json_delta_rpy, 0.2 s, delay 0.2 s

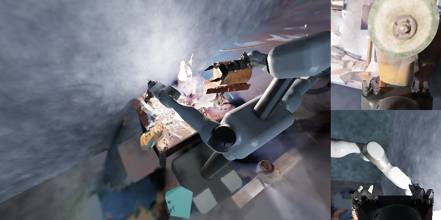R 382 -24 550, 23 94 -24, 96 -18 22, 89. L 737 271 92, 33 7 -94, -26 96 -2, 71. Camera -119 583 1192, 51 -29 -81, -50 -87 0

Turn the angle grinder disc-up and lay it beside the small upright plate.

{"right": {"position": {"x": -0.4, "y": 0.1, "z": -0.2}, "rotation": {"roll": -0.1, "pitch": 0.0, "yaw": 0.3}}, "left": {"position": {"x": 0.1, "y": 0.1, "z": -0.2}, "rotation": {"roll": 0.1, "pitch": 0.0, "yaw": 0.1}, "grip": 0.33}}
